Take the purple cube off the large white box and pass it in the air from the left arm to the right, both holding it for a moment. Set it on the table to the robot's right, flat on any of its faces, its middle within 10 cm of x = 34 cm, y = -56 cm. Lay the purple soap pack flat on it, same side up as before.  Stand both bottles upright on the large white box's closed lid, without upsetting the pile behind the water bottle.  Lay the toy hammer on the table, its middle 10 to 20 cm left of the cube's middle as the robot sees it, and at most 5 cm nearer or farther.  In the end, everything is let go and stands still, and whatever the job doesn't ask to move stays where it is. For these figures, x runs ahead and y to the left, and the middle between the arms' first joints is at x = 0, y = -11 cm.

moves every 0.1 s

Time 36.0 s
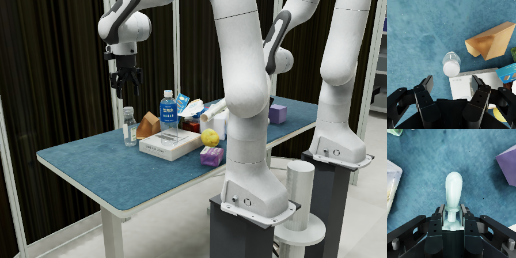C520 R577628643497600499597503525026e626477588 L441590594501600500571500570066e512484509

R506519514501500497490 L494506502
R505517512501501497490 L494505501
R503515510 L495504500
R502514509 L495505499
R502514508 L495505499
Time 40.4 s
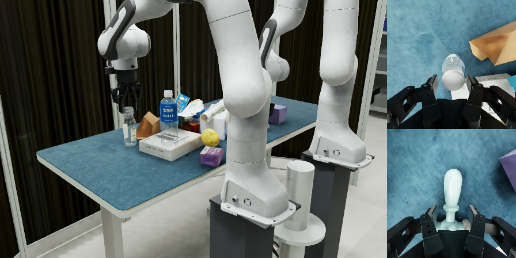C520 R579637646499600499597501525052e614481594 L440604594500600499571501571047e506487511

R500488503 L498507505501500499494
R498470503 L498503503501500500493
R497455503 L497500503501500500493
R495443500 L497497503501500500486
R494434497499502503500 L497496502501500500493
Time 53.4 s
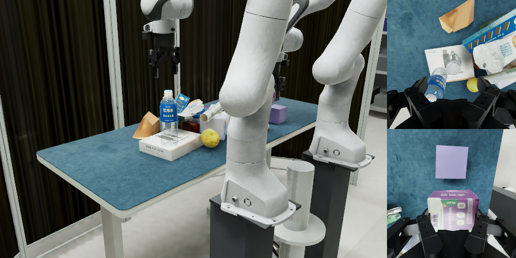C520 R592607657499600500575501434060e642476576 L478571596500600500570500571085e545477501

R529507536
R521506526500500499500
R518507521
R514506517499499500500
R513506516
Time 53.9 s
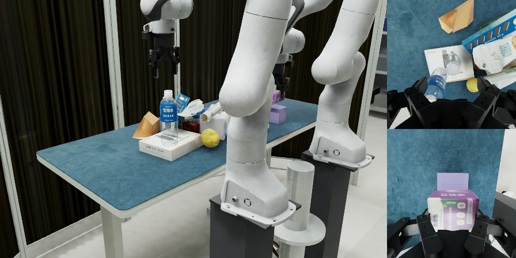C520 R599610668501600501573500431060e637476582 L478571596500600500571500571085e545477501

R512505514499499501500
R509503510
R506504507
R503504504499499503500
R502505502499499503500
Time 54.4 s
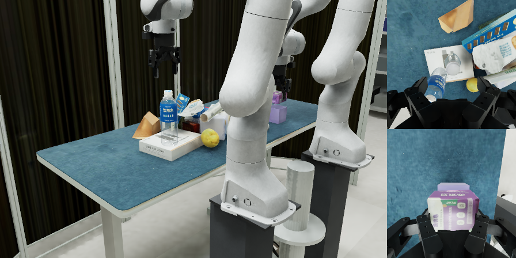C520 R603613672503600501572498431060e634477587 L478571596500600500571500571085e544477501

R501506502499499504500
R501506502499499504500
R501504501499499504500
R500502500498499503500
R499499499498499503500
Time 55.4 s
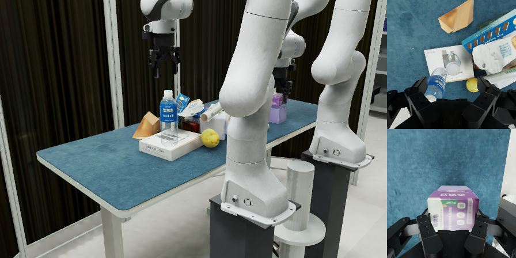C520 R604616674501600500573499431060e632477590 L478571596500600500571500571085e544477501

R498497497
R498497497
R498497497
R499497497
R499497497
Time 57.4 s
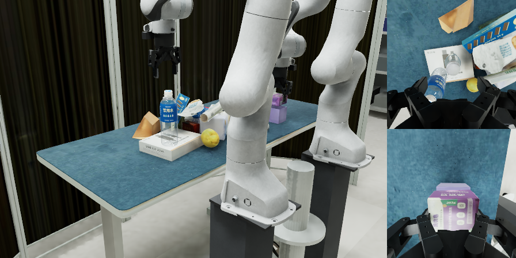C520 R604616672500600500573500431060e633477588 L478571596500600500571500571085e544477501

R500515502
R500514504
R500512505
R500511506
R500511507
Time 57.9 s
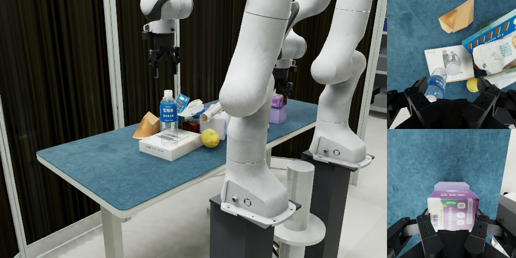C520 R604617671499600500573501431060e633477589 L478571596500600500571500571085e544477501

R500511507
R501511506500500499525
R501510505499500499525
R500506504499500499522
R499502504500500499510
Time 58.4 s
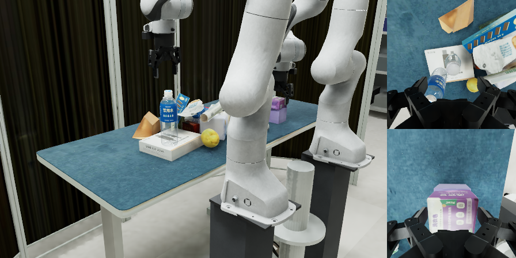C520 R604620672500600500573500431085e630478591 L478571596500600500571500571085e544477501

R498492503
R498483501
R499470499
R500459496
R501448494
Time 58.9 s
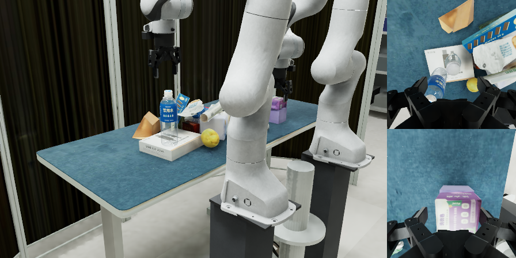C520 R603616675500600499573500432085e631477590 L478571596500600500571500571085e544477501

R502441492
R503444491
R505451490
R507466490
R509479490
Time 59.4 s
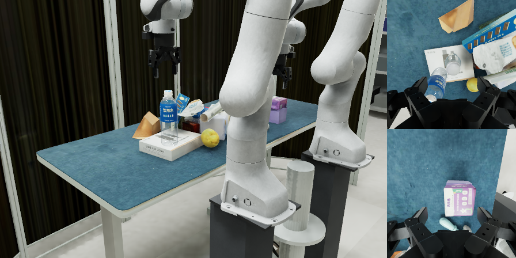C520 R601601675497600500574502432085e639476581 L478571596500600500571500571085e544477501

R510488491501501497500
R510493491500501497500
R510493491500501497500
R510493492500502497500
R509493493
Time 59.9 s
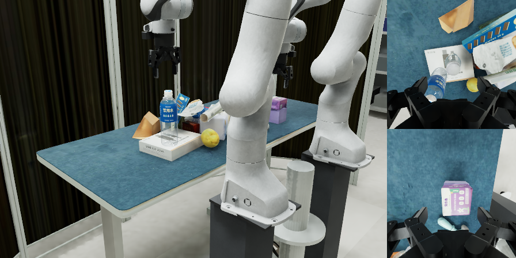C520 R603600674500600499573499432085e640476580 L478571596500600500571500571085e544477501

R506493494
R503495495
R501498495
R500501496
R499503497
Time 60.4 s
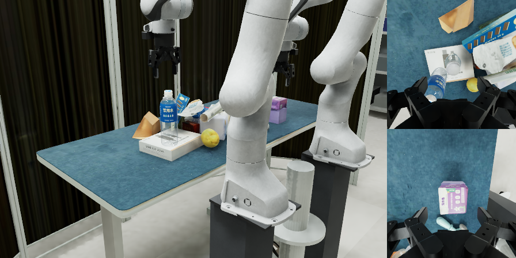C520 R604598673500600500573500431085e642476577 L478571596500600500571500571085e544477501

R499503499
R499502501
R499501503
R499501503
R499501503
R499501503
R500501503
R500501502
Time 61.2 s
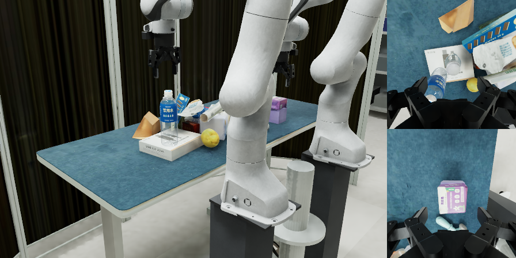C520 R604598672500600500573500431085e642476577 L478571596500600500571500571085e545477501

R500501502
R500502502
R500502502
R500502501
R500502501
R500502501
R500502501
R500502501
R500502501
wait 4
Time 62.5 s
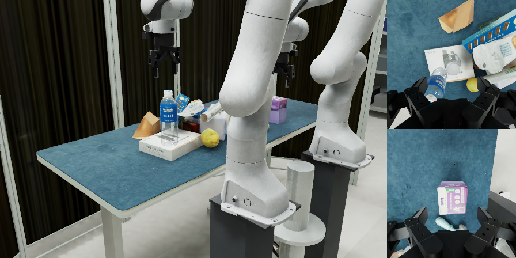C520 R604599672500600500573500431085e642476577 L478571596500600500571500571085e545477501

done
